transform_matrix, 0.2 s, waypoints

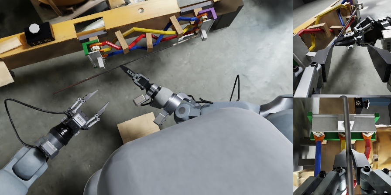R 389 8 282, 85 53 6, -10 3 99, 10. L 296 109 345, 43 -87 -22, -88 -37 -29, 51. Camera 101 23 1206, 16 -6 -98, -35 -94 0
right matrix: -0.524 -0.097 0.846 0.389 0.848 0.034 0.529 0.008 -0.080 0.995 0.064 0.282; gripper: 0.010
left matrix: -0.177 -0.883 0.434 0.296 -0.321 -0.366 -0.874 0.109 0.931 -0.294 -0.219 0.345; gripper: 0.051

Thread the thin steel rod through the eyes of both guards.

right matrix: -0.522 -0.095 0.848 0.388 0.850 0.029 0.527 0.010 -0.075 0.995 0.065 0.283; gripper: 0.000
left matrix: -0.174 -0.885 0.432 0.296 -0.317 -0.365 -0.875 0.110 0.932 -0.290 -0.217 0.346; gripper: 0.050
